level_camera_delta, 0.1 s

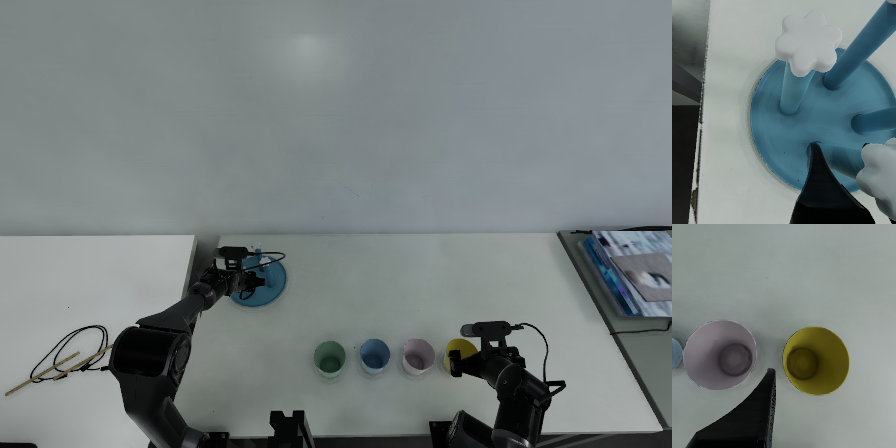R 320 780 268, 3 84 54, 100 -6 4, 95. L -256 856 503, 1 86 51, 100 0 -3, 33. Camera 940, 0 77 64, 100 -1 0

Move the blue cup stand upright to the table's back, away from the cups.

R500500500500500500501 L499505497499501500502
